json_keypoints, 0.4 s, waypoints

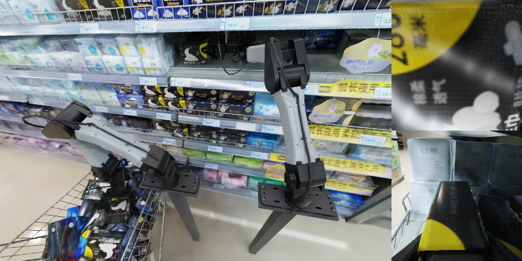R 524 148 95, 6 100 0, 100 -6 8, 47. L -70 461 -357, -53 -1 -85, 40 -88 -25, 97. Camera -244 2 404, 65 21 -73, 20 -97 -10
{"right": {"points": [517.3, 28.1, 95.7, 490.9, 149.9, 92.6, 557.9, 145.9, 97.7]}, "left": {"points": [-6.2, 461.5, -256.0, -47.1, 409.1, -371.8, -93.4, 512.6, -343.2]}}

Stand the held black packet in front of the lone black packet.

{"right": {"points": [518.9, 31.6, 88.4, 514.9, 152.1, 85.3, 538.2, 150.7, 86.6]}, "left": {"points": [-6.2, 461.6, -255.9, -47.1, 408.7, -371.8, -93.9, 513.3, -342.7]}}
